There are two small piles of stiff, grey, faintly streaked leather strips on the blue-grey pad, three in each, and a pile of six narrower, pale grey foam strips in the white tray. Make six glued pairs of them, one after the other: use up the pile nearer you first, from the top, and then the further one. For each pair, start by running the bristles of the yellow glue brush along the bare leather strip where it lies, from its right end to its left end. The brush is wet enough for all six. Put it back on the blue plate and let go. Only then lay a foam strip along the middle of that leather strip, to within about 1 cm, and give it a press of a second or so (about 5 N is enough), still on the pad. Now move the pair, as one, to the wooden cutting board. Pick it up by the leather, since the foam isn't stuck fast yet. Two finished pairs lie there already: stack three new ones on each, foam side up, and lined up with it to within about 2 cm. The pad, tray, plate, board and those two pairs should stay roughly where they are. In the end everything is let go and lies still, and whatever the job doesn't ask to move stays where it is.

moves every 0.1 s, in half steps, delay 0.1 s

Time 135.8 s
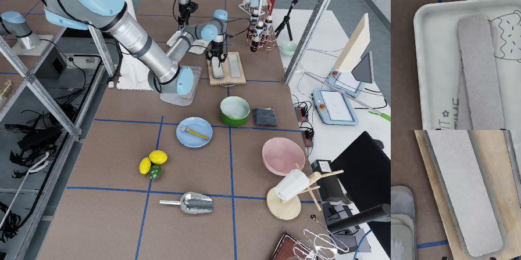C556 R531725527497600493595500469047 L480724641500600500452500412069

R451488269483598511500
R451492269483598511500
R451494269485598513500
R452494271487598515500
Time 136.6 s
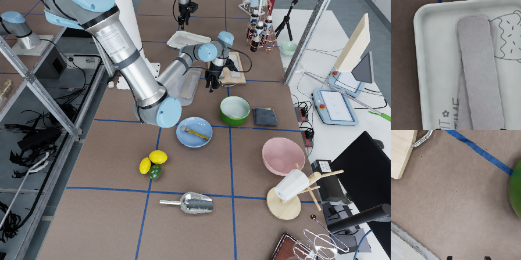C556 R519724472478597490542500409040 L480724641500600500452500412069

R450494273495600520500
R450494275499598520500
R452494277501598520500
R452496279503598520500
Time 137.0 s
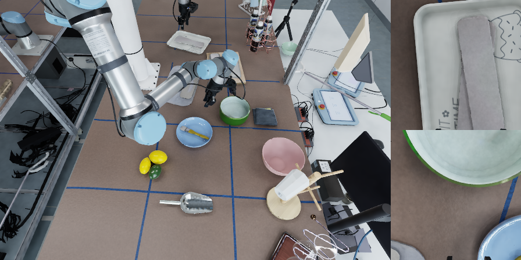C556 R513724445468595499502500400040 L480724641500600500452500412069

R457496300503588516500
R461496322505578514500
R472496368505558510500
R480496405502542508500
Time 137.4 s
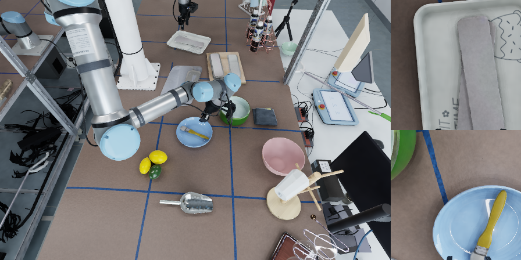C556 R508723421463592513466500406040 L480724641500600500452500412069

R488496441502526504500
R494498466502514502500
R497498482500508502500
R499498490
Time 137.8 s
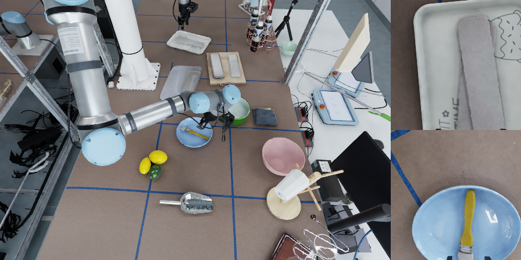C556 R506723412463591519453500412040 L480724641500600500452500412069

R502498494
R502498496
R502498496
hold
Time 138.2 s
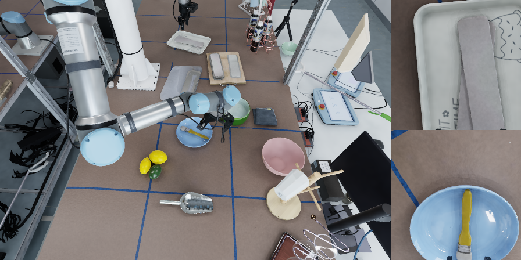C556 R505723411463591519452499412040 L480724641500600500452500412069

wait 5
R506508498
R512516493500498500500
R519540487500496500500
R525560482
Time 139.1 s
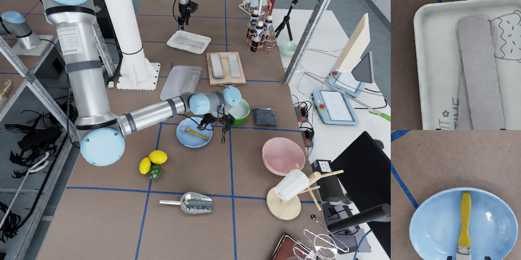C556 R506724410463591519452499412040 L480724641500600500452500412069

R521582485500496500500
R513600489
R508600496
R502594498
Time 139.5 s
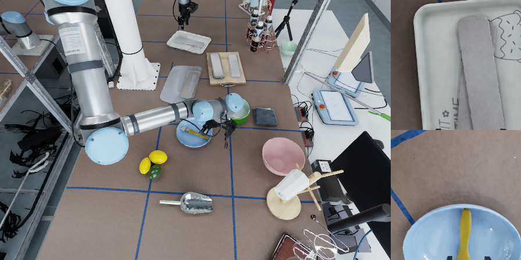C556 R509732408463591519454499411040 L480724641500600500452500412069

R500578500
R498564502
R498550502
R498538502
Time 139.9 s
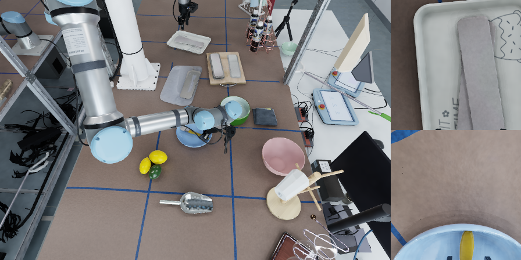C556 R510742408463591519454499411040 L480724641500600500452500412069

R498526502
R498518502
R496510502
R496506502
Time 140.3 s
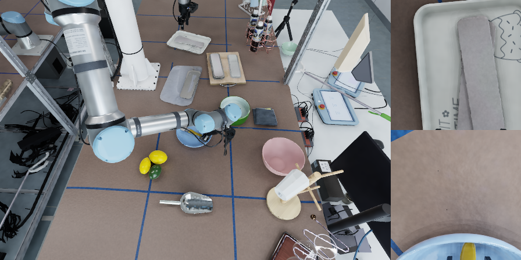C556 R510745408463591519454499411040 L480724641500600500452500412069

R496504502
R498504502
R498502502
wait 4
R498502502500498500466
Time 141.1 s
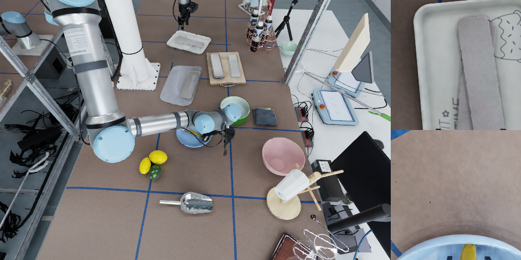C556 R509746408462591519454499411040 L480724641500600500452500412069

R498502502500500500466
R500500500500500500466
hold
R500500500500500498482
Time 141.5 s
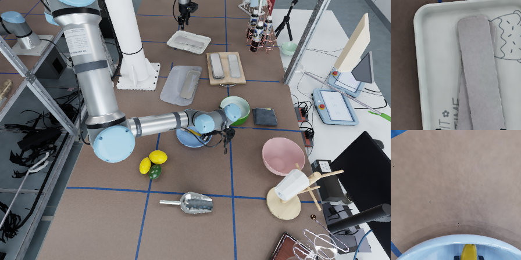C556 R509746408462591519454499411021 L480724641500600500452500412069

R500500500500500498489
R500500500500500498489
R500500500500500500489
hold
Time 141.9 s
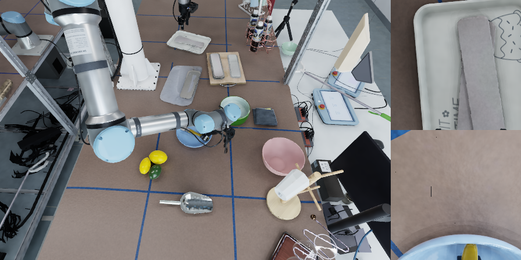C556 R509746408463591519454499411017 L480724641500600500452500412069

hold
R498488498
R500474500
R500438504502498500490
R500408504
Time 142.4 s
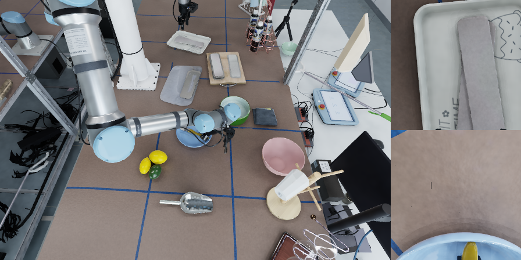C556 R509745409462591519454499411017 L480724641500600500452500412069

R498382530502486500490
R496366556500474500490
R493380605500456498490
R491398647498438494490
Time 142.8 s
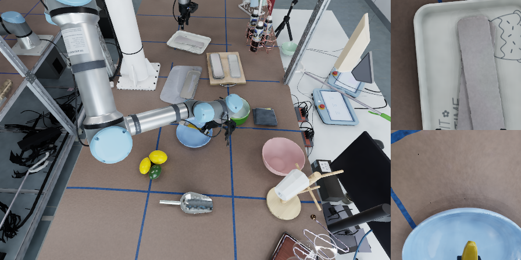C556 R509733412461591517458500409017 L480724641500600500452500412069

R489430681497424488490
R485458705497416482490
R486476717498410474490
R486488725500408470490
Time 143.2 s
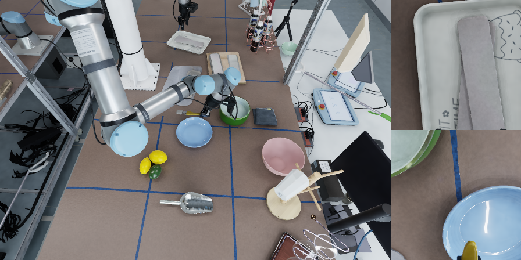C556 R508723432462592505486500401017 L480724641500600500452500412069

R486494729504406466490
R489496733508406463490
R489498735512406463490
R489498735516406463490
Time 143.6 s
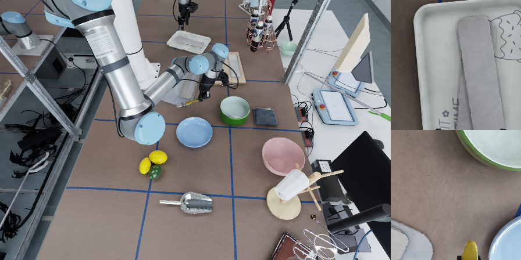C556 R507723458475597493525499403017 L480724641500600500452500412069

R488504731520408467490
R488510727522412469490
R488518695520424475490
R490524665517436479490
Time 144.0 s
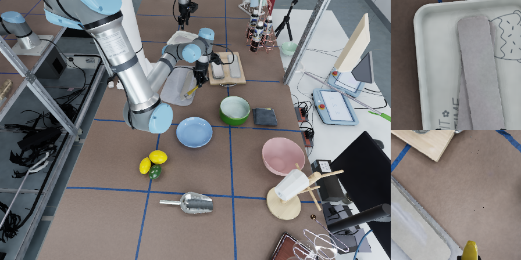C556 R505724489494600495563500422017 L480724641500600500452500412069

R493522615513456485490
R495518576507470492490
R499512544506484496490
R499508522502490498490
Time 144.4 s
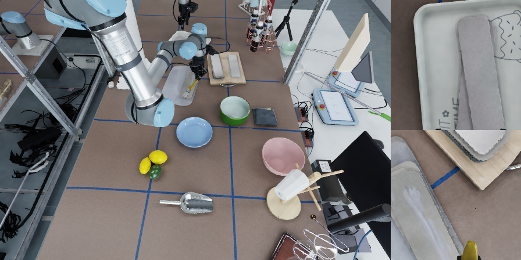C556 R504726501500600499575500434017 L480724641500600500452500412069

R501504512
R500502506
hold
hold
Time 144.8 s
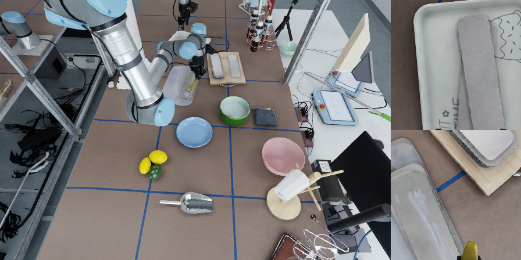C556 R504727503500600500577500436017 L480724641500600500452500412069

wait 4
R501508508
R501516518
R502526526
R502532530
R502534524
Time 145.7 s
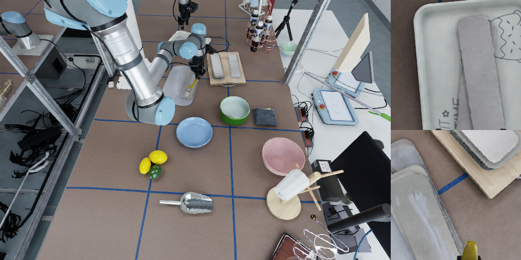C556 R505728505500600500577500437017 L480724641500600500452500412069

R501532516
R503528518
R503522520
R508516540
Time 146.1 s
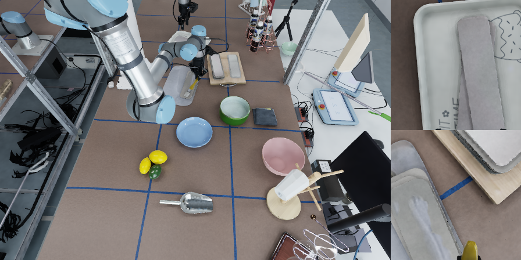C556 R505732508500600500577500437017 L480724641500600500452500412069

R516510559
R521508579
R524506591
R526504599
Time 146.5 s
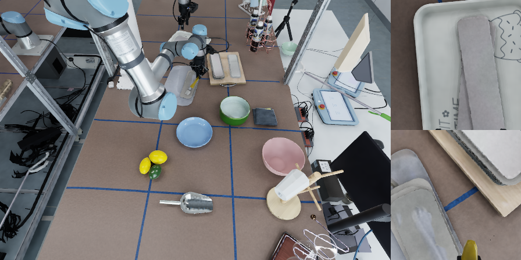C556 R506734514500600500577500437017 L480724641500600500452500412069

R526504603
R527502607
R527502607
R527502609
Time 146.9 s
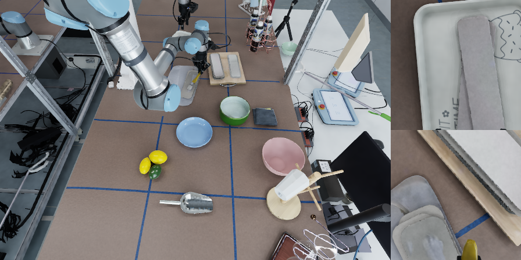C556 R509735526500600500577500437017 L480724641500600500452500412069

R529502606
R529502606
R529502606
R529502606
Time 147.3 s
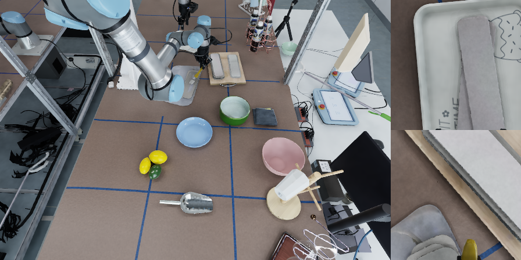C556 R513735539500600500577500437017 L480724641500600500452500412069

R527502609
R527502609
R527502609
R527502609
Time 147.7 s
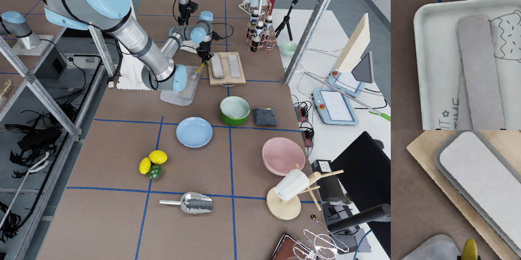C556 R516735552500600499577500437017 L480724641500600500452500412069

R529502606
R526496597502502500490
R523488587
R517460543502508500490
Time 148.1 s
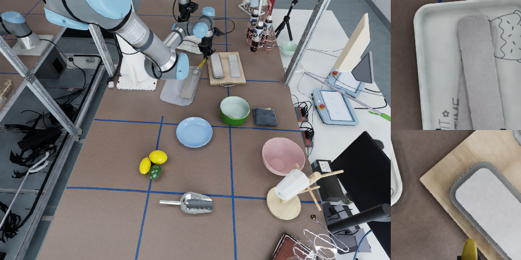C556 R520736564500600500577500436017 L480724641500600500452500412069

R510434503500512500490
R502430442500522500490
R499432392498532500490
R494454342494540504490
